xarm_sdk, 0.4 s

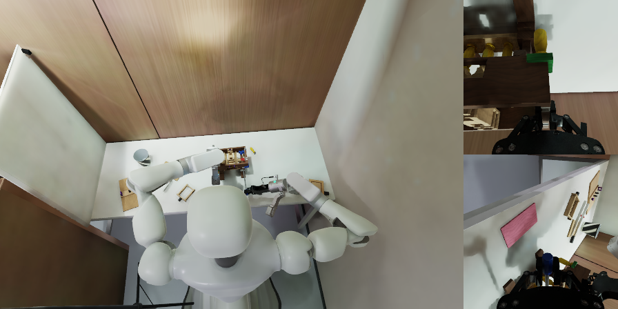R 354 -118 114, 13 82 -56, -1 56 83, 13. L 561 38 140, 51 1 -86, 1 100 2, 9. Camera -136 -29 1298, 52 -2 -85, -7 -100 -3
right.set_servo_cartesian([354.2, -118.4, 113.9, 124.1, 4.7, 174.1])
right.set_gripper_position(160)
left.set_servo_cartesian([561.0, 38.2, 140.3, 178.8, 30.4, 178.8])
left.set_gripper_position(106)

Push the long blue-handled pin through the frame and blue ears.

right.set_servo_cartesian([358.9, -119.1, 113.7, 124.1, 4.8, 174.0])
right.set_gripper_position(0)
left.set_servo_cartesian([560.9, 38.3, 140.4, 178.8, 30.4, 178.8])
left.set_gripper_position(0)
